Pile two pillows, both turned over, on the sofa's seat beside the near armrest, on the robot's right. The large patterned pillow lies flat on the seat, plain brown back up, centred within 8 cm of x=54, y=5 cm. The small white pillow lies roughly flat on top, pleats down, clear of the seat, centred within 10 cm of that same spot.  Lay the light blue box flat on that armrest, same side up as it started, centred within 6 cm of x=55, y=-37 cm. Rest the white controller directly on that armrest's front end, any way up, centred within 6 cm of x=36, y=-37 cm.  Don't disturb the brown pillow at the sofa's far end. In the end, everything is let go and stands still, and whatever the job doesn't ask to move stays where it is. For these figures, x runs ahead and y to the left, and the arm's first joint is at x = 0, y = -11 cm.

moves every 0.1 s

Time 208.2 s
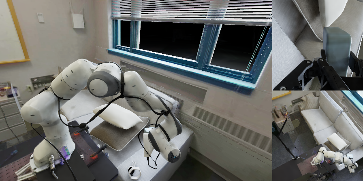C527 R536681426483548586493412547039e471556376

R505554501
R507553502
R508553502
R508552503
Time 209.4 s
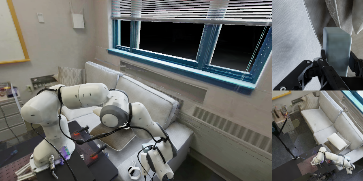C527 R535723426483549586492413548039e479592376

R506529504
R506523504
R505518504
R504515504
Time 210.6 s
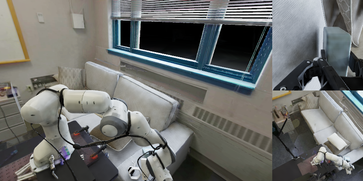C527 R537734426484549586491413548039e479605376

R499502503
R499501503
R498500502
R498499500
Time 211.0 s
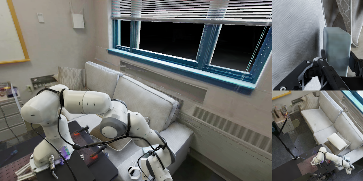C527 R537735427484547587490412546039e478606376

R499499498
R499498497
R499498498
hold
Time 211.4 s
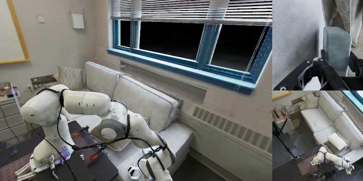C527 R537735426483546587490411545039e478607375

hold
hold
hold
hold
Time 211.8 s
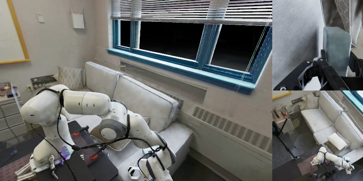C527 R537735427483546587491411545039e478607375

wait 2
R499503500
R499506500
R499509500
R500509500
R500508500
R502507500
R502505500
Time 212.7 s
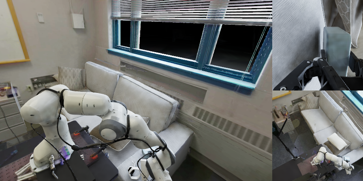C527 R536736427483546587491411545039e478608375

R503505500
R502505500
R502504500
R501504500
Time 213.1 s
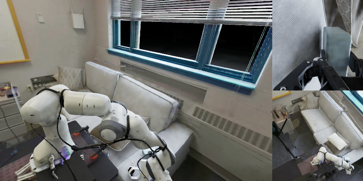C527 R537736427483546587491411545039e478609375

R500503500
hold
hold
hold
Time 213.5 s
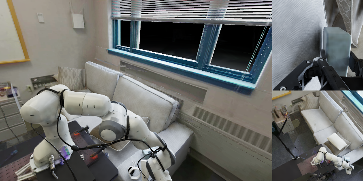C527 R537736427483546587491411545039e478609375

R499501500499500501540
R499501500499500501540
R499501500499500501540
R499502499499500500539
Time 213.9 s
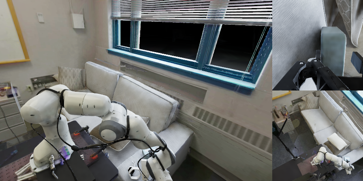C527 R537736427483546587491411545061e478609375

R499502498499500500530
R500502497499500500521
R500502497499500500512
R500502497
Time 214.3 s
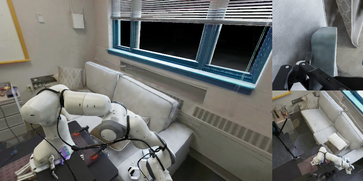C527 R537736427483546587491411546087e478609375

R500501498
hold
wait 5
R501500492
R503500483
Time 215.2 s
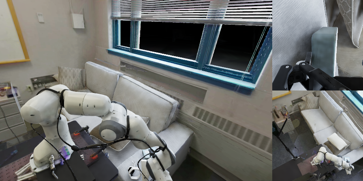C527 R537737426483547587491412546087e478609375

R504500476
R505498472
R505492472
R504487473501501500500
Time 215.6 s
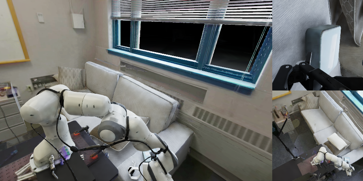C527 R539736418483549586491413548087e478608373

R502470478498501499500
R500452482495500499500
R497435486493499499500
R494425487491499499500
